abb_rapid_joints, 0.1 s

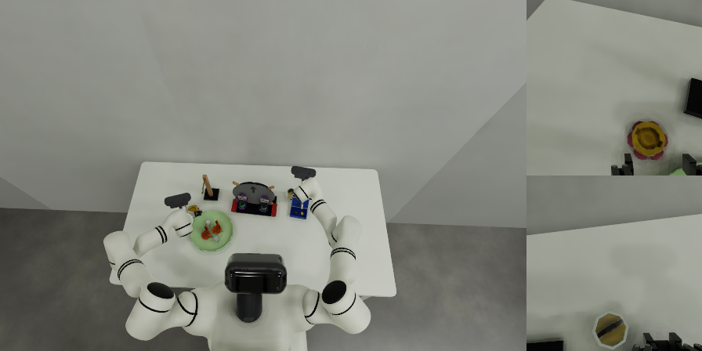R joints 57 102 -118 -46 40 62 45, 508 -214 61, 37 -8 -93, -20 -98 0, 20. L joints -39 -84 143 84 -30 -58 -81, 432 282 61, 48 12 -87, 26 -97 0, 55. Camera -86 -41 1330, 49 0 -87, -2 -100 -1
T_ROB_R: MoveAbsJ [57.3,101.9,-118.1,-45.7,39.6,62.4,45.3], vmax, fine, tool0;
T_ROB_R: g_MoveTo 20.3;
T_ROB_L: MoveAbsJ [-39.1,-84.2,142.8,84.1,-29.8,-57.5,-80.9], vmax, fine, tool0;
T_ROB_L: g_MoveTo 54.7;

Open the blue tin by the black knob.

T_ROB_R: MoveAbsJ [57.3,101.7,-118.1,-46.5,39.4,63.0,45.7], vmax, fine, tool0;
T_ROB_R: g_MoveTo 29.5;
T_ROB_L: g_MoveTo 55.2;
